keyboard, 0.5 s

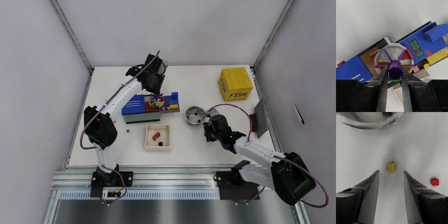R 203 917 410, -23 73 64, 95 1 32, 36. L -70 758 576, 23 83 51, 91 0 -42, 18. Camera 966, -2 86 51, 100 2 0

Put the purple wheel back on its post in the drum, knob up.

R> x1 L> a2 f13 k1 x18
